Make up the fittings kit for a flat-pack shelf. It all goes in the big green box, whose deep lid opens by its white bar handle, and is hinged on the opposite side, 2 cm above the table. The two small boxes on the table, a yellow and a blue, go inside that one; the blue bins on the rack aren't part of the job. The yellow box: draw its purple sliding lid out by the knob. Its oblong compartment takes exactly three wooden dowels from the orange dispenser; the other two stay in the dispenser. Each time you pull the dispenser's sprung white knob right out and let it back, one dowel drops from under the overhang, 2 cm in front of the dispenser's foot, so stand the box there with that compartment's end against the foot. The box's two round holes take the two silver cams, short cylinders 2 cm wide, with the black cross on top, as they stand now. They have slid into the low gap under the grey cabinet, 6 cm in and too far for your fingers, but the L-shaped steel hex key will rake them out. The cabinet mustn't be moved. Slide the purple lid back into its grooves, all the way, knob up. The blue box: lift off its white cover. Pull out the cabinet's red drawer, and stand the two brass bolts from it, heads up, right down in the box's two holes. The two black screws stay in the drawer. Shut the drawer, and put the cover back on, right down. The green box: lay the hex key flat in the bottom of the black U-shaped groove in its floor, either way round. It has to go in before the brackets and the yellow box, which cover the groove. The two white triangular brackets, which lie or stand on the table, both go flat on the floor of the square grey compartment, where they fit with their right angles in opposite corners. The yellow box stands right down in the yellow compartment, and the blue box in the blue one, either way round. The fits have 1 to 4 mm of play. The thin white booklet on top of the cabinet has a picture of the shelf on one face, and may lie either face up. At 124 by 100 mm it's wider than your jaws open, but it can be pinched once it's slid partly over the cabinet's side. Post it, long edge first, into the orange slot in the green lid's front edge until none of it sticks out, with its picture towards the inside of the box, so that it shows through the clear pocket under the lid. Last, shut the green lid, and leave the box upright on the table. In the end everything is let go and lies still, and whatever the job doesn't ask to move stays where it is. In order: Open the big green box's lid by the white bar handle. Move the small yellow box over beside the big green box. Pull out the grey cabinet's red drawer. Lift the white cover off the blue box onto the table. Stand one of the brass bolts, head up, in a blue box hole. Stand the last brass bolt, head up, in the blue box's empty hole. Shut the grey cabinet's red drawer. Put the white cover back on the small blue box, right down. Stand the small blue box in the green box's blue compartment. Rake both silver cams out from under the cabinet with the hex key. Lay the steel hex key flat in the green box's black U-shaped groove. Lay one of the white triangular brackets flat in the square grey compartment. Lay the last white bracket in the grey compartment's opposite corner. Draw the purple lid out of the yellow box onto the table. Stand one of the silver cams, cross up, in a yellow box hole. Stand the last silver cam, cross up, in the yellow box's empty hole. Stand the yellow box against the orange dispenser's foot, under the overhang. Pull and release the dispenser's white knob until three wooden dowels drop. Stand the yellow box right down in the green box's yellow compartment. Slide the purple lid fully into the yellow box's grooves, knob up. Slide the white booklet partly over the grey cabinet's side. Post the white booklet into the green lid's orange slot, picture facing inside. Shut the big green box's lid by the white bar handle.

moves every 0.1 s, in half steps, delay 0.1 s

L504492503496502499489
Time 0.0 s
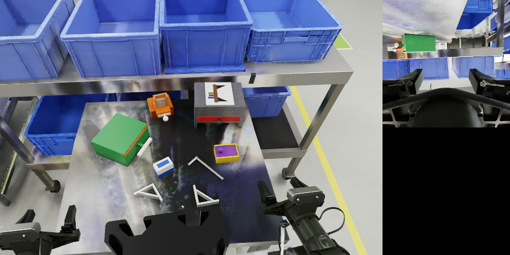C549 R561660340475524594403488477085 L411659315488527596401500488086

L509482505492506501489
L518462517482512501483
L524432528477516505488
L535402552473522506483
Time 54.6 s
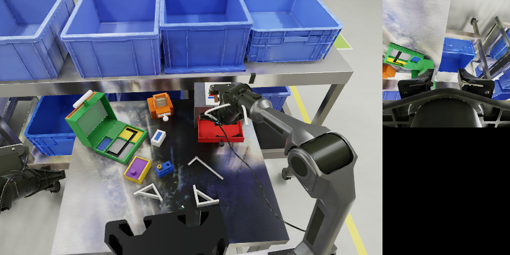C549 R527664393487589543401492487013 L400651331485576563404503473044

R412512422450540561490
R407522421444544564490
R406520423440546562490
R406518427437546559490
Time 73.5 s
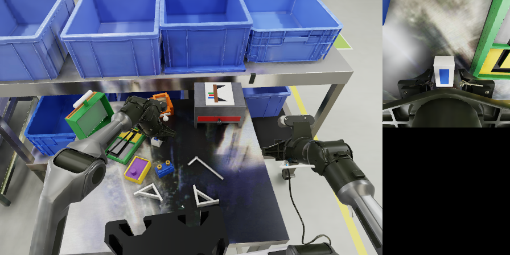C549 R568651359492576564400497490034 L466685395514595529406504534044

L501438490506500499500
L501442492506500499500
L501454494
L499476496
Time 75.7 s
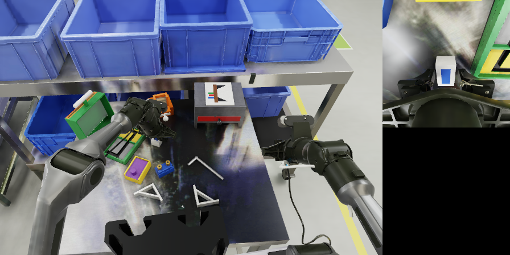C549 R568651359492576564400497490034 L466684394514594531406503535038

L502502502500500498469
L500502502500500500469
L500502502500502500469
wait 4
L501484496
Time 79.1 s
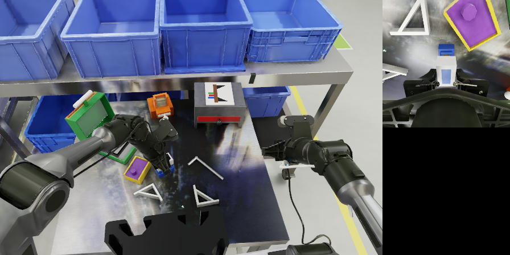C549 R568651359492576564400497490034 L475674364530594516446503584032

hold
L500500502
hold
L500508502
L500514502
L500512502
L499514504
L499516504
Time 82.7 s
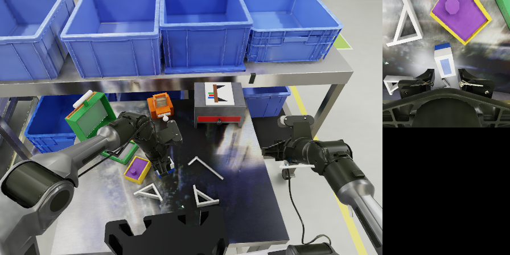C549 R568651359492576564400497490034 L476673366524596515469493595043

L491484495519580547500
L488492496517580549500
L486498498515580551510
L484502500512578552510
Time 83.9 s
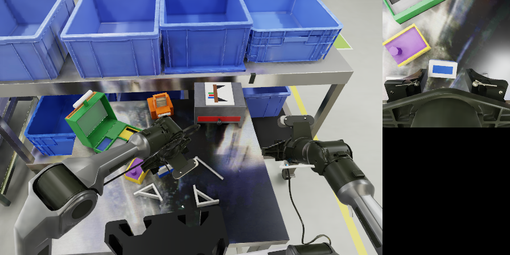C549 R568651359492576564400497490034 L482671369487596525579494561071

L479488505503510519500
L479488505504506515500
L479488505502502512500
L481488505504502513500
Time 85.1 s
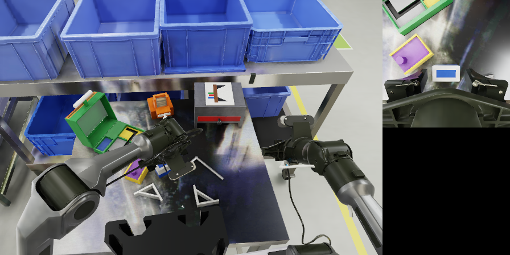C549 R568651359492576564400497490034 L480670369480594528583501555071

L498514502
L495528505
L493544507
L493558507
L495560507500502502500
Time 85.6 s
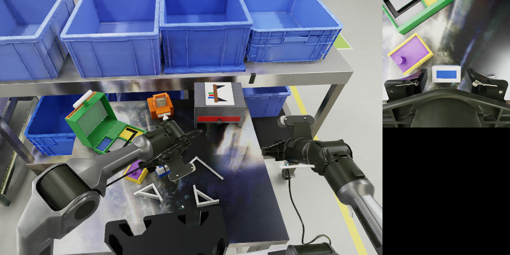C549 R568651359492576564400497490034 L479673369480594528583501556071

L495554507
L495536505500500502493
L495522503498500500493
L496514501
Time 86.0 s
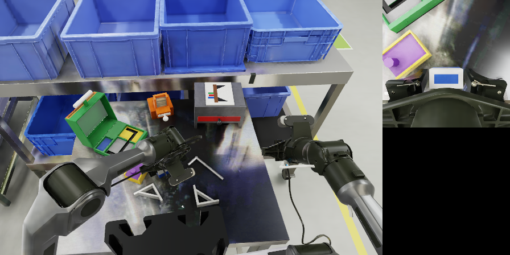C549 R568651359492576564400497490034 L479679370480594528584502555067

L496514501
L498514500
L498512500
L498512500498500500460
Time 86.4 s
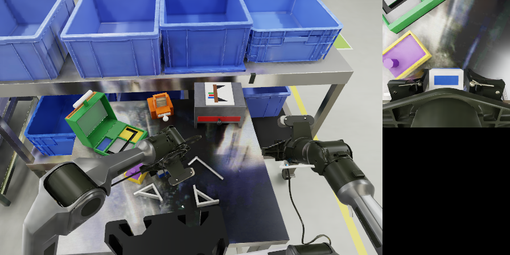C549 R568651359492576564400497490034 L479679370480594528583501555065

L498508498498500500460
L500506498500500500460
L500506498500500500460
L500506498498500500460
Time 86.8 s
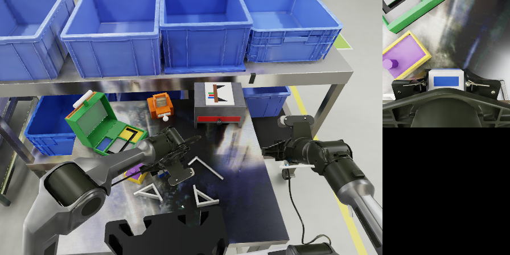C549 R568651359492576564400497490034 L479680371480594528583501555056

L500504498
L500504498
L498504498
L500504498
L498504498
L500504498
L500504498
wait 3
L500486498
L503468496500502500490
L496442497502498500490
L492416501504494501490
L442408534510478501490
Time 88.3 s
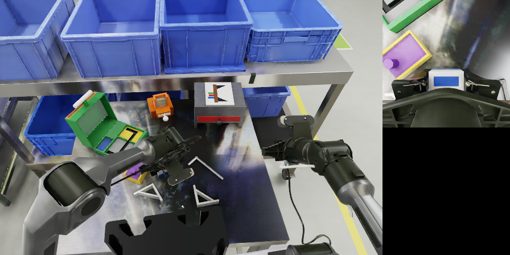C549 R568651359492576564400497490034 L478679370479594526583503555056

L399406570518464501490
L351418591522450503490
L324426597525442506490
L313428588525442508490
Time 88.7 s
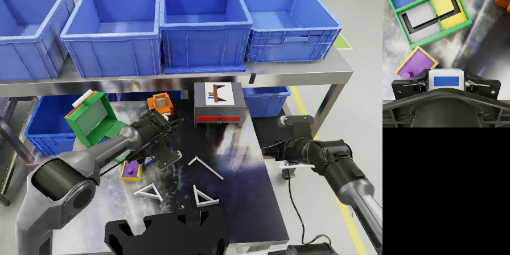C549 R568651359492576564400497490034 L463671379475593526571500570056

L307430576525444510490
L334444558523452509490
L354456545521460509490
L400484536515474508490
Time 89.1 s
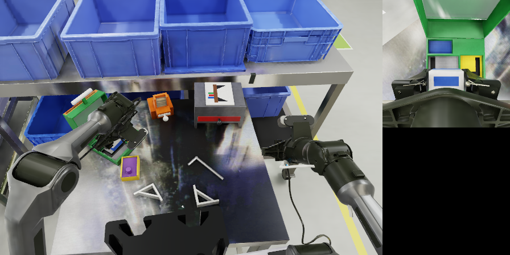C549 R568651359492576564400497490034 L431667389463590523547496588056

L437506531513486506490
L470508526512494504490
L487504520512498504490
L494486515512500504490
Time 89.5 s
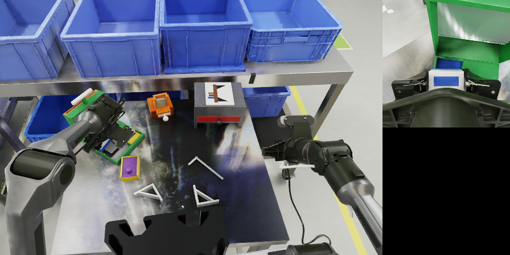C549 R568651359492576564400497490034 L420673391460589521538496592056

L496480514509500505490
L496480514510500503490
L496480514510500503490
L496480514509502505490
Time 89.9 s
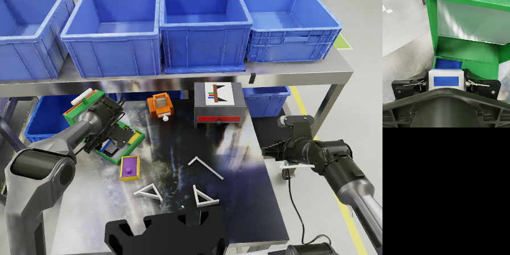C549 R568651359492576564400497490034 L420673391460589521538495592056

L498480514509502505490
L498480512508502503490
L499482508
L497484504
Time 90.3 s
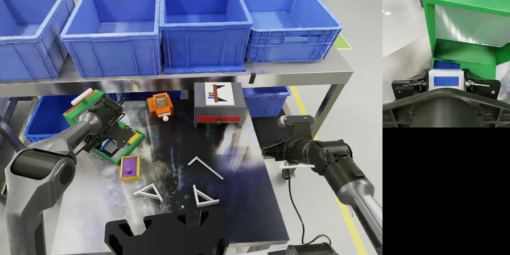C549 R568651359492576564400497490034 L420672392459588524539493592056

L498486502
L500488502
L500488500
L500490500
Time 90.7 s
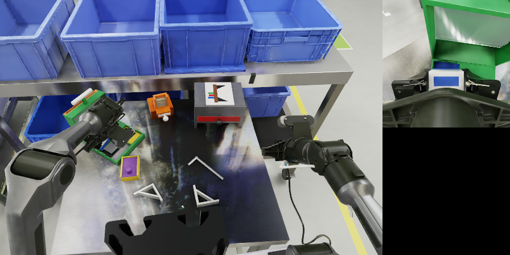C549 R568651359492576564400497490034 L419672392459588524539493592056

L500490502
L500494502
L500496502
hold
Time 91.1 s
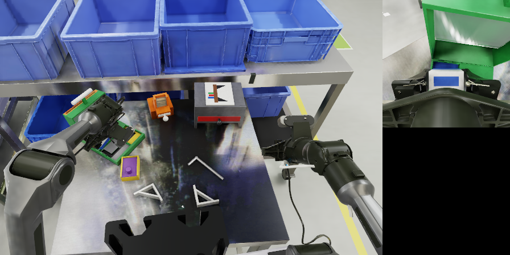C549 R568651359492576564400497490034 L419671393459588525539492592056

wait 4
L498484500500502500490
L496466501500506500490
L487476508500516502490
L478492513498526500490
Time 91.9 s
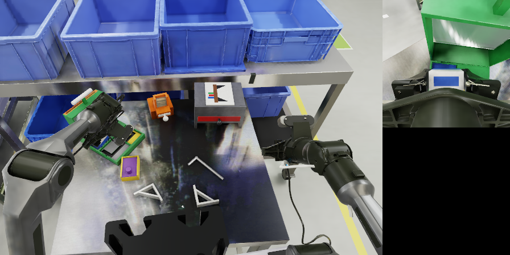C549 R568651359492576564400497490034 L419667394459587527541491591056

L480518511498522500490
L489534506498514498490
L500532502498506498490
L504522501
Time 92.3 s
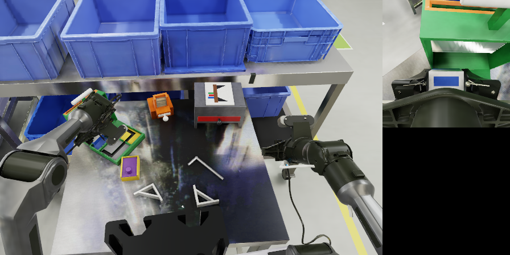C549 R568651359492576564400497490034 L416668395461587530549492587056

L506518501
L506518501
L506518501
L504516499
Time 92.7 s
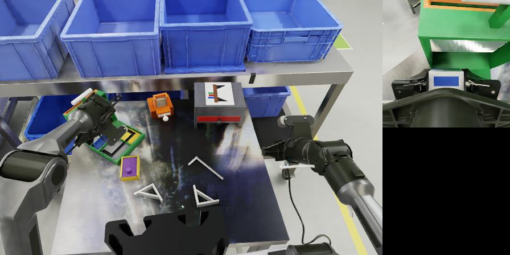C549 R568651359492576564400497490034 L416668395461587530550492586056

L504510499
L502506498
hold
hold
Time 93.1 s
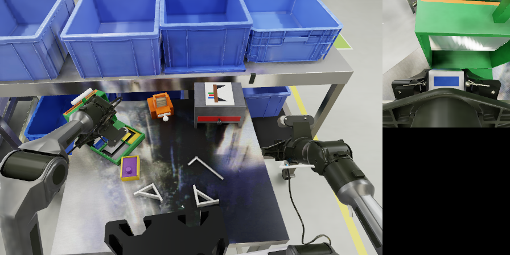C549 R568651359492576564400497490034 L416670395462587530550493586056

hold
L506504499
L510508499
L510516499
L508522499
L504516501
L503510494
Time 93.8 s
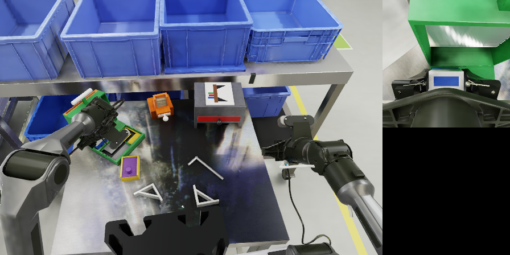C549 R568651359492576564400497490034 L417673395462588529551493586056

L503504490
L503502490
L503498490500500498490
L502500488496498497490
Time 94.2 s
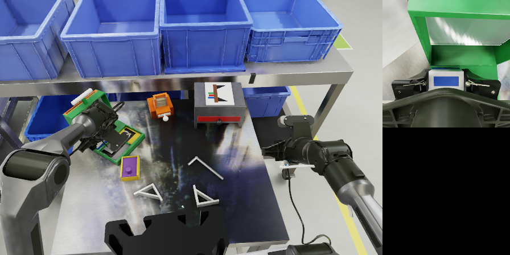C549 R568651359492576564400497490034 L417674394462588530550492586056

L501502492489498494490
L501504494483498491490
L500504498481498491490
L500506498481498491490
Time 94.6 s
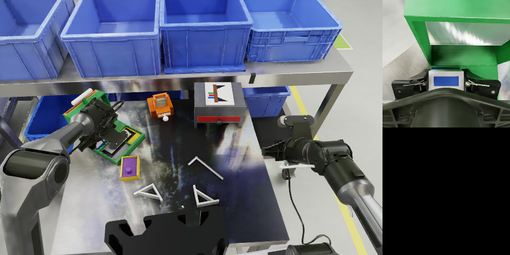C549 R568651359492576564400497490034 L417675394465590527550494586056

L500504498487498494490
L501502496493498495490
L501500494
L501500494
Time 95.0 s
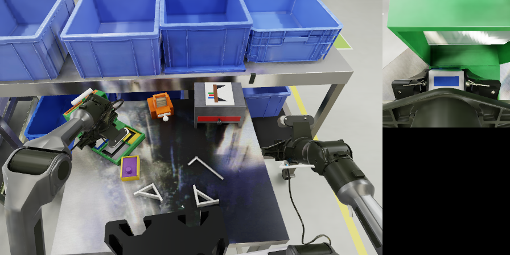C549 R568651359492576564400497490034 L417676395467592522551498586056

L501500494
L501500494
L501500496
L501500496
hold
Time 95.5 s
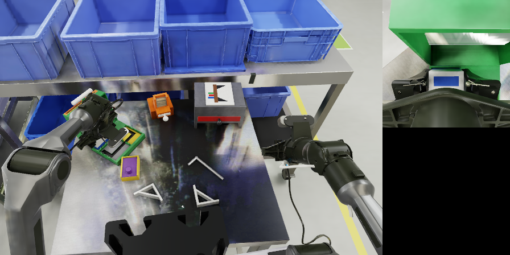C549 R568651359492576564400497490034 L417676395468592521550497587056

hold
hold
R502506510505498497500 L502500498500500500514
R505514523509496491500 L502500498500500500507
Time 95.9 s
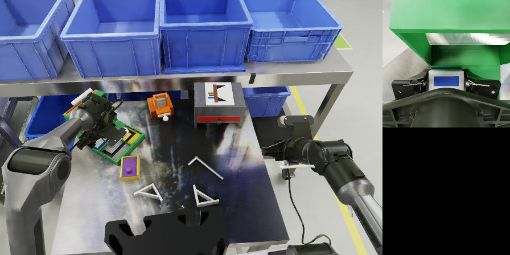C549 R568651359492576564400497490034 L417676394468593521550498587056

R504530541516490484500 L500482498500500500505
R502540555524486477500 L500464500
R475556557532472478500 L498444500504498499500
R449564555535460483500 L494430497509494497500
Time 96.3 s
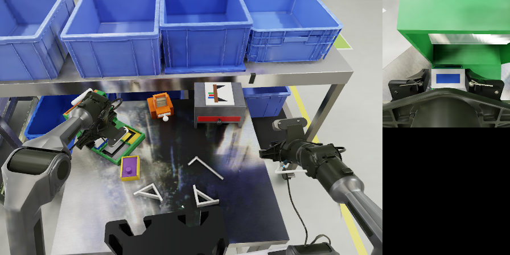C549 R569658366494572569401507485034 L417674394468593519549499587063

R409570527533444495495 L488426486516480490500
R381570501532432505495 L481426475520468485500
R362560461523428522500 L474424460528450476500
R356548436514430530500 L464424444531438468500
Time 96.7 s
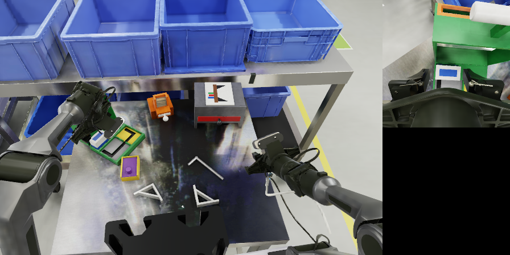C549 R555672370475562575411515458030 L416661391471593523539489591063

R367532430505438533500 L461424434536430465500
R381524432501448535500 L464426432538426461500
R409516456500464526500 L471436435540426459500
R433512478501478520500 L475446438541426458500
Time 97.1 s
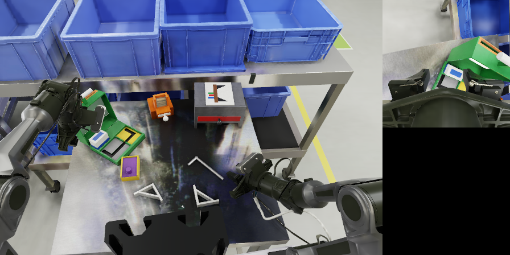C549 R534681359442555561429502430029 L408647376477593529499470595063

R460506498504490511500 L478464442539426455500
R478502511505498507500 L479476448537426455500
R490494513507502505500 L482492455537426453500
R494486513507502505500 L484500459537428453500
